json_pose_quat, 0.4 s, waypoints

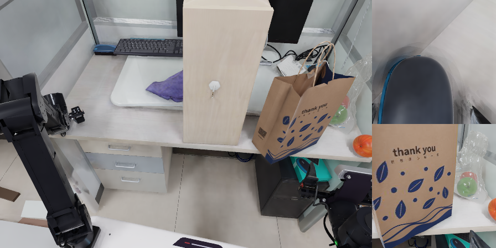R 245 -295 186, 100 0 -7, 0 -100 0, 84. L 379 598 22, 50 57 -66, 72 -69 -5, 84. Camera -128 2 714, 64 13 -76, 20 -98 0
{"right": {"position": [0.245, -0.295, 0.186], "rotation": [0.002, -0.731, -0.001, -0.682], "gripper": 0.084}, "left": {"position": [0.379, 0.598, 0.022], "rotation": [0.184, -0.842, -0.346, -0.371], "gripper": 0.084}}

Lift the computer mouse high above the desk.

{"right": {"position": [0.245, -0.293, 0.187], "rotation": [0.000, -0.730, -0.010, -0.683], "gripper": 0.053}, "left": {"position": [0.378, 0.598, 0.022], "rotation": [0.184, -0.842, -0.344, -0.373], "gripper": 0.044}}
